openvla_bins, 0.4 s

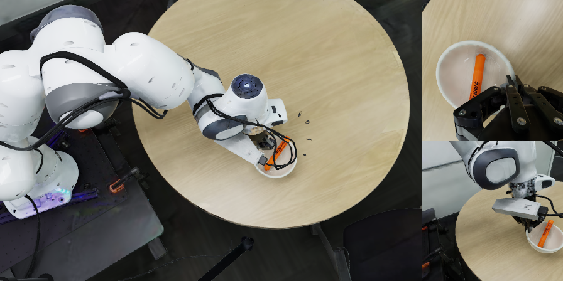R 135 15 1275, 16 41 90, -79 -49 36, 7. Camera 1316, 0 -29 -96

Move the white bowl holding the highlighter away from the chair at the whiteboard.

138 146 133 128 128 128 0
